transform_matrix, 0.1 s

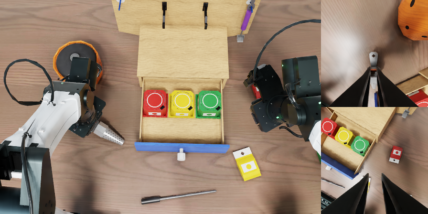R 294 -184 153, 36 22 -91, 49 -87 -2, 27. L 293 244 60, 13 12 -99, 87 -49 5, 13. Camera 11 34 915, 35 2 -94, 1 -100 -2
right matrix: 0.794 0.488 0.363 0.294 0.435 -0.873 0.221 -0.184 0.424 -0.017 -0.905 0.153; gripper: 0.027
left matrix: 0.482 0.867 0.125 0.293 0.861 -0.495 0.115 0.244 0.162 0.052 -0.985 0.060; gripper: 0.013

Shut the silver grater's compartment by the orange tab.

right matrix: 0.795 0.487 0.362 0.294 0.434 -0.873 0.221 -0.184 0.424 -0.018 -0.905 0.153; gripper: 0.026
left matrix: 0.424 0.886 0.185 0.287 0.823 -0.463 0.329 0.247 0.377 0.012 -0.926 0.060; gripper: 0.000
